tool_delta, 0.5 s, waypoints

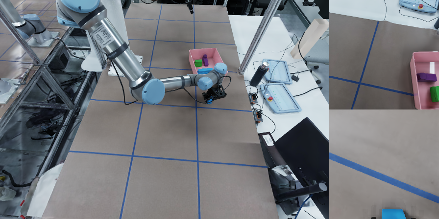R 328 992 762, 0 100 0, -96 0 -28, 50. L 204 652 1374, 42 91 5, 12 0 -99, 87. Camera 1021, 0 83 56, 100 0 0

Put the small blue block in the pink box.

R497500497500500500450 L500500500500500500499
